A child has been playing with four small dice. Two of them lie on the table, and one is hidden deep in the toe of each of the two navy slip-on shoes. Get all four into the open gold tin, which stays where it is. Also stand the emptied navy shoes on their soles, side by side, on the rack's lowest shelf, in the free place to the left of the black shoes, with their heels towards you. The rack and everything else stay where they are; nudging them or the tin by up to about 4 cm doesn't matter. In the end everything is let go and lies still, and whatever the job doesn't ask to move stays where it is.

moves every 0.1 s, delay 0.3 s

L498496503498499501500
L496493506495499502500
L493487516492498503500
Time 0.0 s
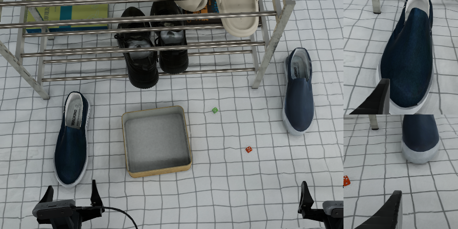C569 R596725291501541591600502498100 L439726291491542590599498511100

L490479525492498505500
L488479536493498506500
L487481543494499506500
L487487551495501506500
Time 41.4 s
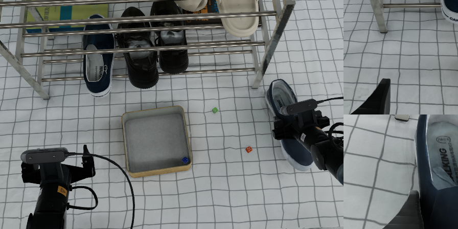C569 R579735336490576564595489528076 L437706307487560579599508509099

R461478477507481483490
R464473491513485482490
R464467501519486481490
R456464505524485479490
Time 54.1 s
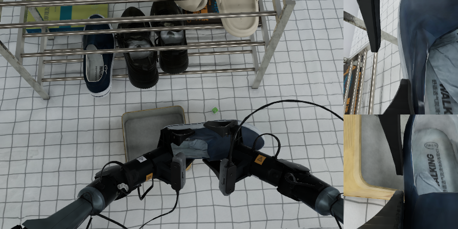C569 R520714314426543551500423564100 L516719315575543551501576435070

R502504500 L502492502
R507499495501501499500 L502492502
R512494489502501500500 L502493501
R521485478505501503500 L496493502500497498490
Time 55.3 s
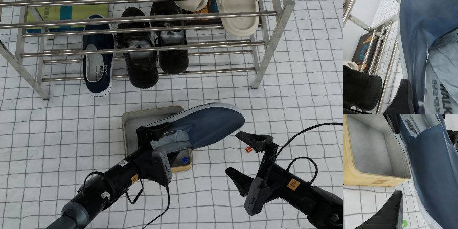C569 R539702306435534568525426562100 L498711319561536571533570436070

R547527480465533517500 L429493501492465481490
R536526478470526514500 L431496497493466481490
R526524478474520512500 L432498494493467480490
R513518485484511507500 L437501490492468479490
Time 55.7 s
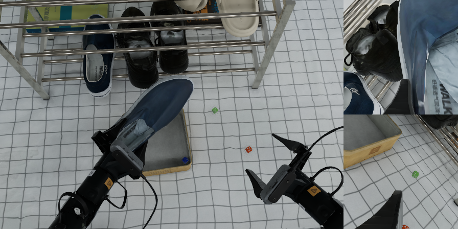C569 R556706304456549575563458565100 L473707321534533588569554453070

R506512491491505503500 L440503489491469478490
R502508495496501500500 L445509488489470478490
R501507497 L448512488487471478490
R501506497 L455521489482474480490
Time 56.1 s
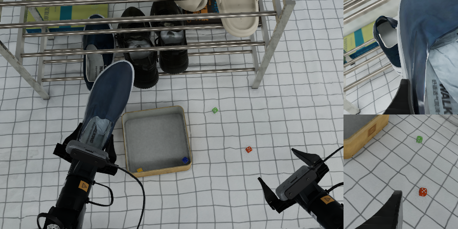C569 R562710299462558572577478559100 L451706319506536593593533481070

R501506497 L461529490478477482490
R501505498 L473530492478484486490
R501503499 L483530494480490489490
L492520496487495493490
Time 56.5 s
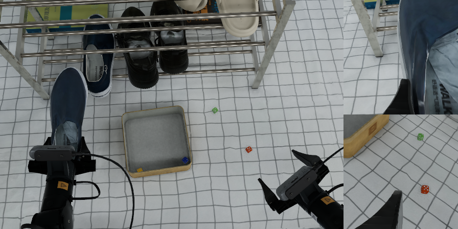C569 R562711299462559571578479559100 L434712314487552584599509510070

L497511499493499497490
L499504501
L499502502
L500502501
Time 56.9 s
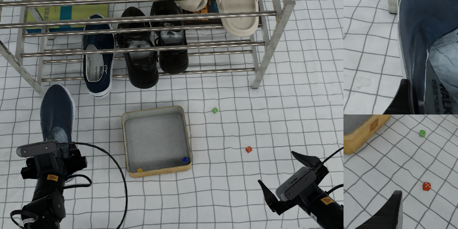C569 R563712298462560570577479560100 L430720312486567573598501519070

L500503501
L500502500
hold
hold
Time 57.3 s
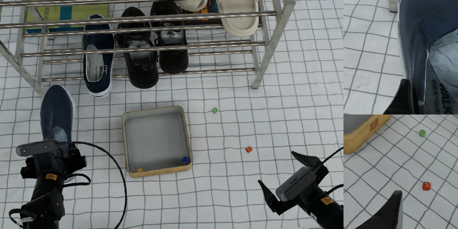C569 R563712298462560570577479560100 L430720312486567572598501518070

hold
hold
R499505504496502498494
R498510508491503496494
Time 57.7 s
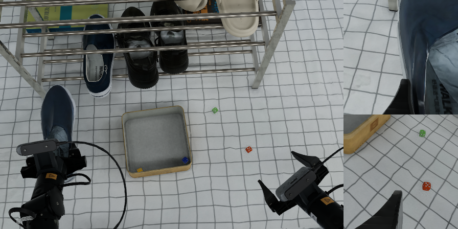C569 R563712298462560570577479560100 L430720312486568572598501518070

R495519516483506493483
R493523523478508492486
R491529527475509491479
R492532529473509491485
R492535530473508492480
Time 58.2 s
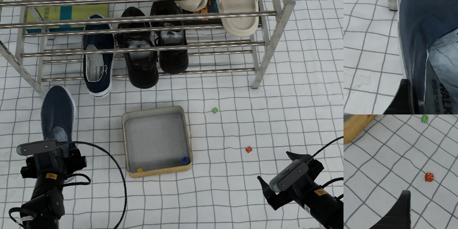C569 R561718302470573561579483559081 L430720312486568572598502518070

R492536530472507493486
R493530524477505496487
R495523519482504497493
R498513511490502499500
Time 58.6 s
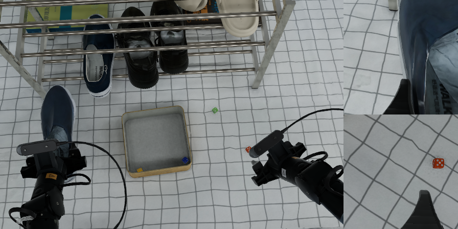C569 R559731312484592536583493556054 L430720312486568572598502518070

R499505506496502500500
R500501503
R500500503
R501500503
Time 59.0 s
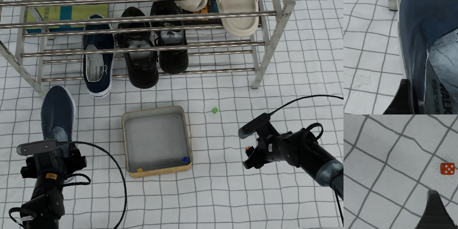C569 R557737316487597522584500554047 L430720312486568572598502518070

R501499503
R500499502
hold
hold
hold
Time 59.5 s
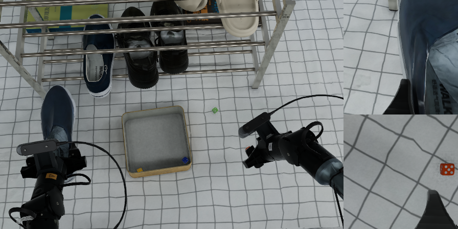C569 R558737317486597522585500553047 L430720312486568572598502518070

R499508503501500500495
R498517505502500501495
R495527508504500502492
R495534510504500502494
R495530508502500501500
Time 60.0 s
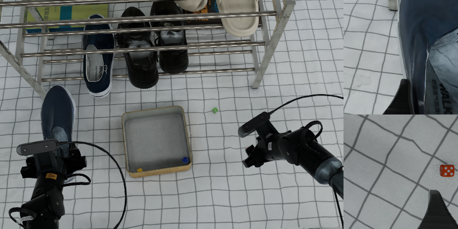C569 R557739317486597522585500553043 L430720312486568572598502518070

R495525506499499499500
R497517504
R497513503498499499500
R496506504
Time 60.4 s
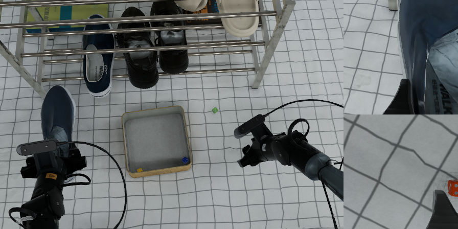C569 R556749320486596523586500552038 L430720312486568572598502518070

R497501504
R497499503
R498499502
R498499502
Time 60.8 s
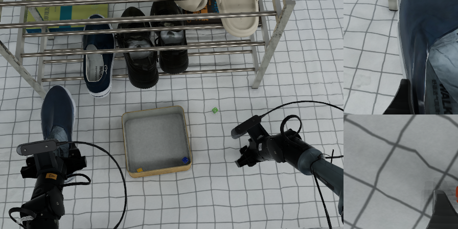C569 R556752320487597520586500552038 L430720312486568572598502518070

R498499501
R498499501501498500463
R499500501501499500463
R499500501501499500479
R499500500501500500489
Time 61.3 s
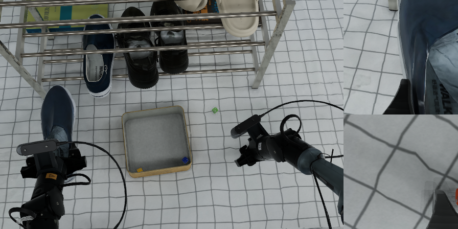C569 R556752320487597521585500552022 L430720312486568572598502518070

R500500500500500500489
R501500499500500500489
hold
hold
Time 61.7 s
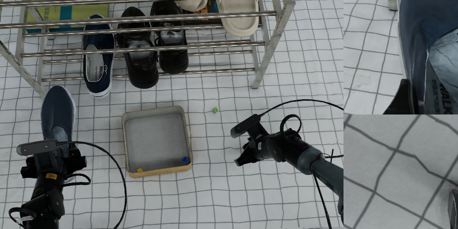C569 R555752321487597522585500553012 L430720312486568572598502518070

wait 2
R498492499502499501490
R495482500504499502490
R477471500504495503490
R459465498502491503490
R443463496500488502490
R436462494499487501490
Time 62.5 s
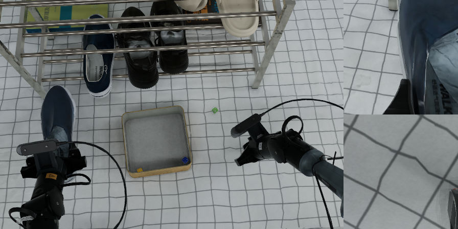C569 R553748321484596525584500554012 L430720312486568572598502518070

R434465492499487500490
R435470490499487499490
R434475488499486498490
R433478488500486498490
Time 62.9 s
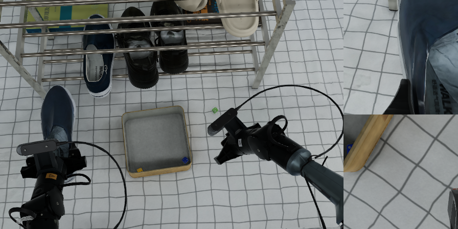C569 R532735321477595523575502567012 L430720312486568572598502518070

R444485489500489498490
R455489491501491498490
R476495495500495498490
R492498498
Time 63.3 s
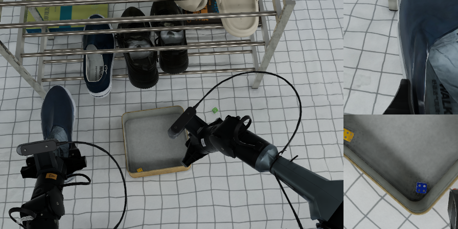C569 R508728317473594519562502578012 L430720312486568572598502518070

hold
R502499501
hold
hold
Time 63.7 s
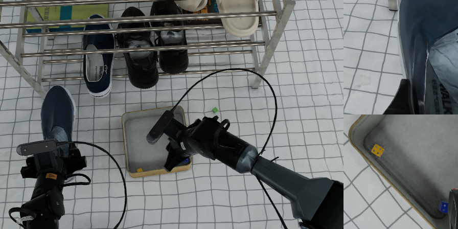C569 R501727315473595518559501581012 L430720312486568572598502518070

hold
hold
hold
hold
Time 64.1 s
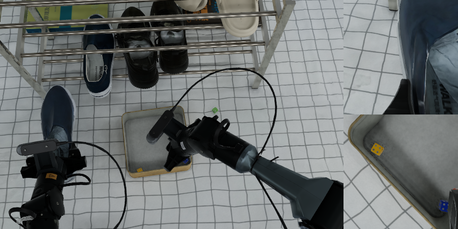C569 R502726315474595518559501581012 L430720312486568572598502518070

hold
R492510504501495500490
R484521508502489500490
R472537514503480501490
R462547518504474503490
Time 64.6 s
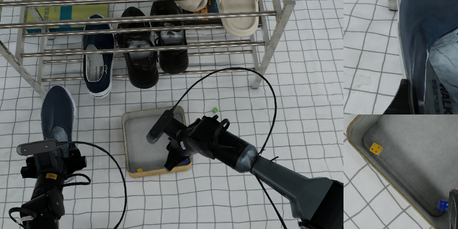C569 R501727316474595518559500581012 L430720312486568572598502518070

R468545516503479503490
R478538511501486502490
R488525507500494501490
R493515505
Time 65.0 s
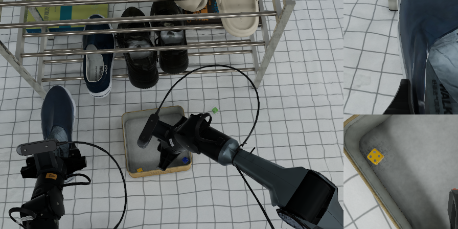C569 R492742320472595513537498593012 L430720312486568572598502518070

R495506504
R496501503
R497499502
R497498502
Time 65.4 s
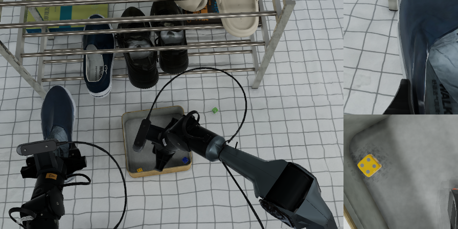C569 R490750321473596511532498595012 L430720312486568572598502518070

R497499502
R498499501
R498499501
hold
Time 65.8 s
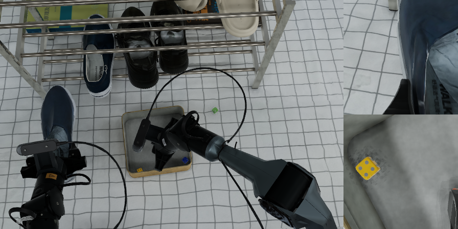C569 R490750321472595512532498595012 L430720312486568572598502518070

hold
hold
hold
hold
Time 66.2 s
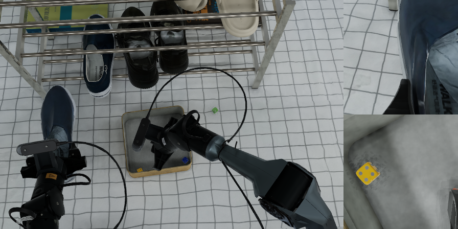C569 R489750321470595512532498595012 L430720312486568572598502518070

hold
hold
R500499500499500500517
R500499500499500500517
R500499500500500500513
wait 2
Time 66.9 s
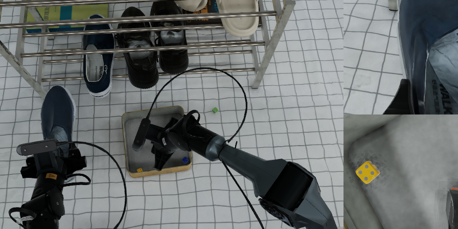C569 R489750321470595512533499595027 L430720312486568572598502518070

hold
R500490500501500501500
R500480500502500502500
R504465503504501504500
R509454506504503506500
R527458516502510503505
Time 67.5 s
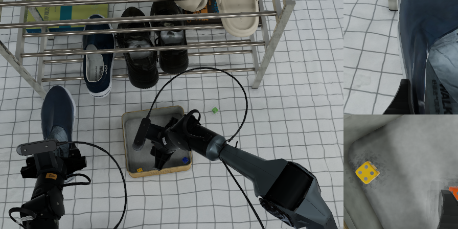C569 R489748322469594512533498595028 L430720312486568572598502518070

R542467525499516500505
R555481531496521498506
R562489533495522496500
R564499533495523495506
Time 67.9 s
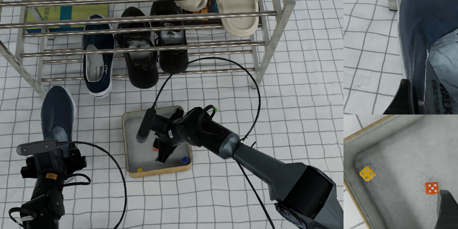C569 R494733326465592518540497592032 L430720312486568572598502518070

R564506532494524494505
R562515530494524494507
R561520529494523494505
R550521524495519495500
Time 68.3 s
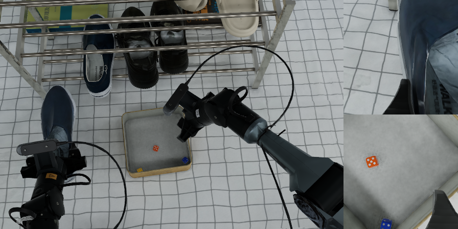C569 R514731338473594521562500578040 L430720312486568572598502518070

R540521518495515495500
R523516508496508496500
R512511502497504497500
R506506499
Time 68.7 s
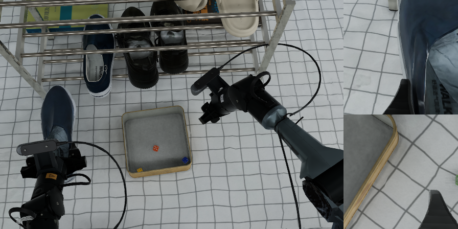C569 R532735347482596522579501562044 L430720312486568572598502518070

R504505499
R504505499
R504505499
R503504499
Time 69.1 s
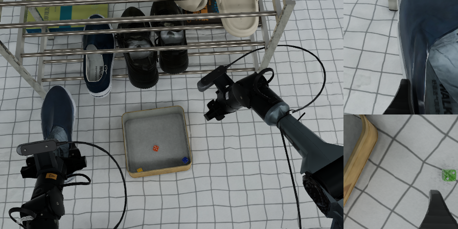C569 R534737348484597521580501559044 L430720312486568572598502518070

R502503499
R502502499
hold
hold
hold
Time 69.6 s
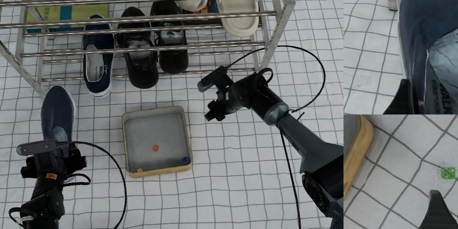C569 R534738347485597520581500559044 L430720312486568572598502518070

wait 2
L499500509
L498500518498500500490
L496499534498501500490
L496497547498501500490
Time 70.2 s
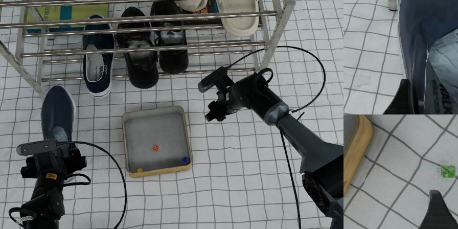C569 R535738347485597520581500559044 L430720313486568572598502518070

L495496555
L496495557
L496497557503500500490
L496497557504500500490
